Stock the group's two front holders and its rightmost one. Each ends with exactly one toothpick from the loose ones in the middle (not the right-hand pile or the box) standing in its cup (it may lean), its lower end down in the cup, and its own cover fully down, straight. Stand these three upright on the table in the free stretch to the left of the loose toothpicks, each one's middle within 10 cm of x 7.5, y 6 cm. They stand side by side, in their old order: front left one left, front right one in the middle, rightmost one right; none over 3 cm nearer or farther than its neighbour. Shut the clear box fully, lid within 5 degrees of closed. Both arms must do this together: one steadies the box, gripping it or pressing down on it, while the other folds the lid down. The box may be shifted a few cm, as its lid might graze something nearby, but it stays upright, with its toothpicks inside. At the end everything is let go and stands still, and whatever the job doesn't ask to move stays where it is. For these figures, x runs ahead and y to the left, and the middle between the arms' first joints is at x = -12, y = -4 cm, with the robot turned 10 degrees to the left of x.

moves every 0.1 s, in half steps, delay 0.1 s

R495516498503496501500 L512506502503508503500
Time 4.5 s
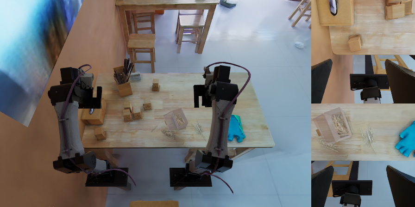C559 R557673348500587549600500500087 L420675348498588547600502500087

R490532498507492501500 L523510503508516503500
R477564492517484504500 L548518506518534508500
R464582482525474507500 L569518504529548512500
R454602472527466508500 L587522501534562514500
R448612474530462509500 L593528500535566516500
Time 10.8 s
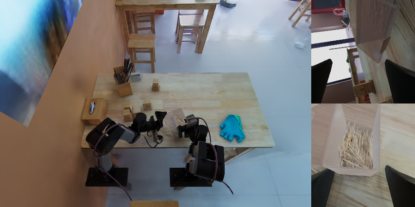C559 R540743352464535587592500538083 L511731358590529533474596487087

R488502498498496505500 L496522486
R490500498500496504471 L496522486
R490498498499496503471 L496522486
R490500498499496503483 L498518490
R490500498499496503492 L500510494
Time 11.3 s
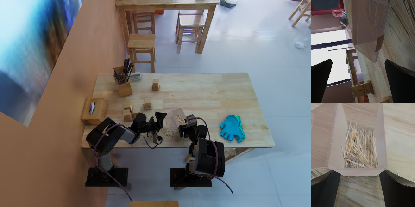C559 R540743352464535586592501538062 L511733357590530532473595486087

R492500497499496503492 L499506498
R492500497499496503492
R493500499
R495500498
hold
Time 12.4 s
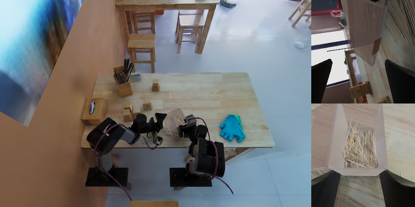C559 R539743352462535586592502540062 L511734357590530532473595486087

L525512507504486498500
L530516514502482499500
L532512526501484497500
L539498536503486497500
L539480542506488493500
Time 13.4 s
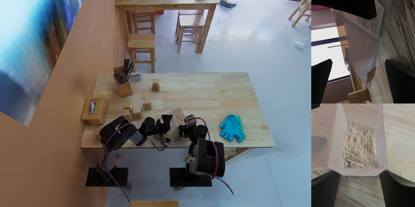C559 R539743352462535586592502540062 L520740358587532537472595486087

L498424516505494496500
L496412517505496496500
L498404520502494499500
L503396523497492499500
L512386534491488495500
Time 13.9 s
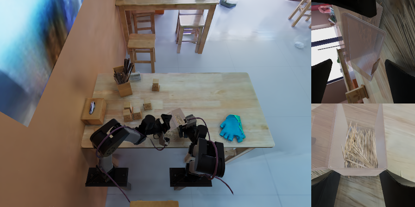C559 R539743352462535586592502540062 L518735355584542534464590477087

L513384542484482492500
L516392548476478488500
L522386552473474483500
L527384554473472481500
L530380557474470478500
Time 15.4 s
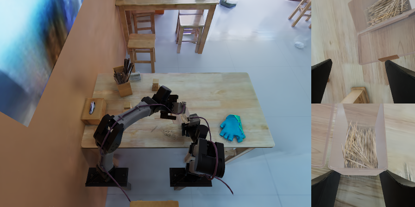C559 R546743354478537590597499524062 L522720371563573528494540409087

R441500483500464506490 L555490538467462483500
R436498481502462506490 L553508534466462486500
R433498480503460507490 L551526529469466489500
R431500479503458507490 L542550522472470494500
R431500481501460508490 L524574512473476503500
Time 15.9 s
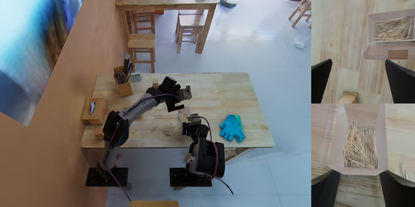C559 R543743353472536589595501530062 L531717377563572527516522404087

R462500488502476504490 L511550506482482503500
R486500493501492502490 L512496512494486496500
R497500497 L512490514498488496500
R507500501 L513496516499490498500
R510500502 L511500515499490498500
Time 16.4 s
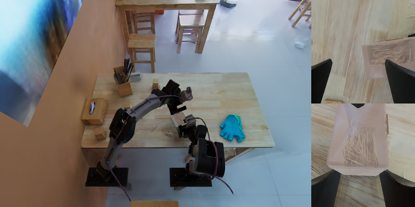C559 R538743351460535585591502542062 L532727377560576524523512403087

R510500502 L510502513500492500500
R508500503 L509506511502494499500
R508500503 L507504512
R508500503 L506504510
R508500503 L504506509
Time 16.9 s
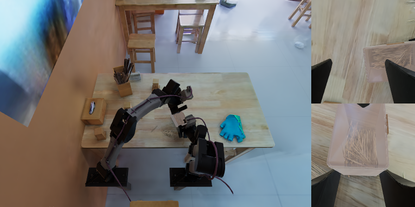C559 R538743351460535585591503541062 L533727377560576525524512404087

R508500503 L503506507
R505500502 L503506507
R505500502 L503506507
R505500502 L500504506
L500504506
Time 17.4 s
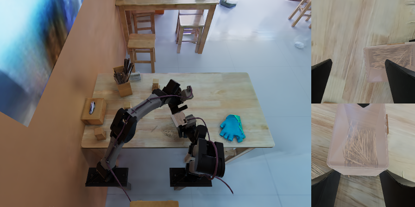C559 R538743351461535585592503540062 L533727378561575525525512404087

L499504503
L499504503
L499504503
L499504503
L498504501
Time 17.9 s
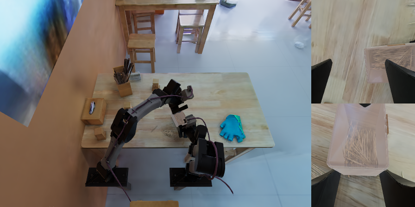C559 R538743351462535586592503540062 L534727378561575526526512404087

L496504502
L496504502
L496504502
L496504502
L498504501
L498504501
R500500500500498500514 L498494501
R500500500500498500505 L498486501
R498498501502498499515 L496466500
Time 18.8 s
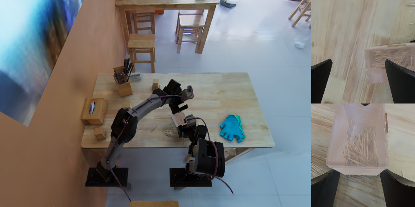C559 R539744351462536585592503539071 L534727378560576526526512404087

R497494503502498499509 L493444499500498500500
R500492496497498497508 L476434499497486499500
R504486490493498494500 L464422502498476494500
R512464488491496489500 L434426497492460492495
R518450486485498485500 L409422495492446490495
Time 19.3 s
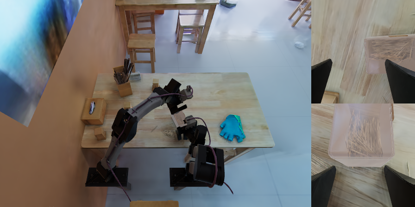C559 R538746346462546580592508539079 L528727376550582526534509406086

R512434486485506480495 L381424491488434492494
R503424492486512478495 L375426491488428492500
R474430489488528481482 L375432487486428493494
R455440486488546486485 L378440484487428495500
R441452483487566490476 L378446484487426495494
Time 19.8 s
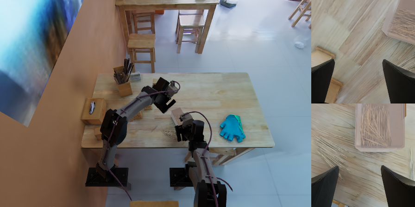C559 R531736338469564570593503538061 L504725375532589533569502428077

R444456486489584494484 L380448483489426494500
R448462504503596497484 L380448483489426494495
R448470520514600498492 L380450483490426496500
R445478534526600500492 L380452483491426495495
R437480541536596502500 L382454482491426495500
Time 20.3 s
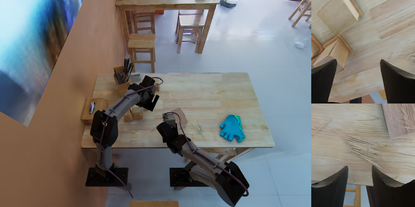C559 R514734333505573568600491502037 L479724372511595530594500467070

R425476549546590507494 L384456481492428497494
R414478549550584510500 L386458482494428496500
R410484548551578513495 L402466482498440496500
R403490547553572517500 L417472483500450496500
R416506542549558519500 L446474484504468494500
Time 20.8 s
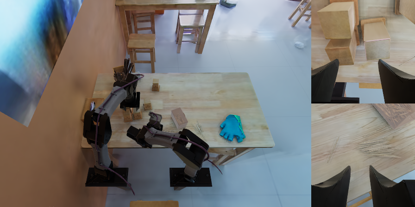C559 R499733337547558566587480456029 L456725371495598520600503508064

R427520537544544523500 L466474486508480492500
R454524526534528520500 L485468489510490494500
R473522518523516514500 L495462493512494493500
R488512512516508508500 L498458496514494492500
R491506510512504504500 L498458496514494492500
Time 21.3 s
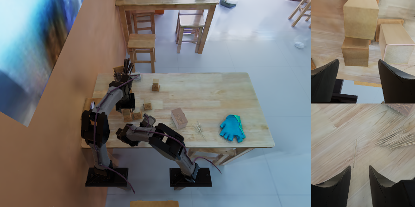C559 R491738341555552565578496438029 L452727369493598517599505514064

R491502510509502501500 L498458496514496492500
R490502508508500499500 L498460496514496492500
R492504508506498498500 L499462498512496493500
R494502507506498498500 L502472499508498494500
R495502504 L504488498
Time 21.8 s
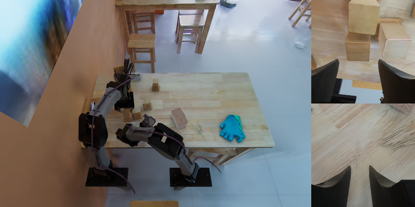C559 R491738341555551566578498437029 L451722369494597523599502517064

R495500504
R496500502
hold
hold
hold
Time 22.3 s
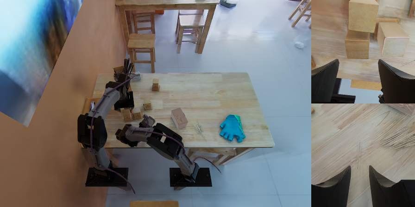C559 R490738342555550567578499437029 L452722369495597523599501516064

hold
R502506504 L497508499
R503512507 L495518498
R507522512501500502500 L493536494498502501500
R513532516501500502500 L492550492
R522532512 L494556492
R532528510494502492500 L497558493
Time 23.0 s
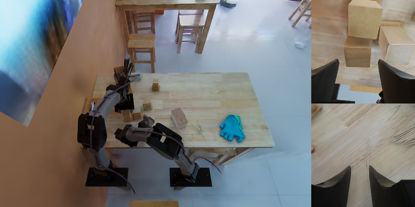C559 R487741344551551569578506438029 L451730368496597524599500517064

R530520505494502492500 L499552498498504501492
R528514499494500492500 L497550499496504502492
R524512496496500491500 L497542499494504502495
R523510497496500491500 L497538497493504503500
R523508497497500493500 L498532496493504503500
